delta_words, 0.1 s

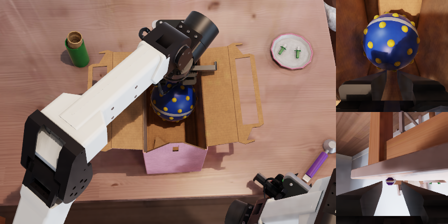R 297 868 195, 57 50 65, -75 -1 66, 34. L 12 768 409, -2 94 33, -100 -1 -4, 18. Camera 885, 0 92 39, 100 0 0

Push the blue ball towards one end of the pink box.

R right 6 up 9 away 3 tipaway 2 ccw 1 tipright 2 open 1 L left 1 up 9 near 1 tipnear 1 open 1
